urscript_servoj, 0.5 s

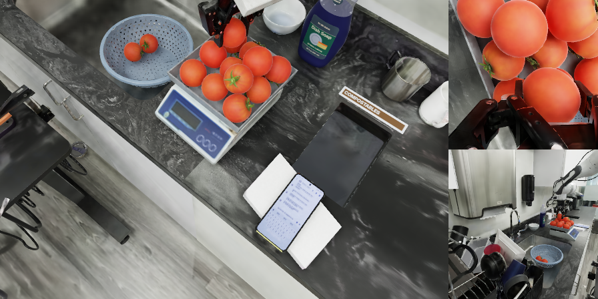R joints -43 35 4 -89 -4 123 -110, 532 -452 179, -3 -1 -100, -95 32 2, 57. Camera 135 -717 672, 35 22 -91, 63 -78 6
servoj([-0.7500, 0.6175, 0.0658, -1.5518, -0.0781, 2.1497, -1.9234])
rq_move(91)

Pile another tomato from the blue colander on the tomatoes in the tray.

servoj([-0.7619, 0.6835, 0.0809, -1.5091, -0.0576, 2.1794, -1.9534])
rq_move(206)
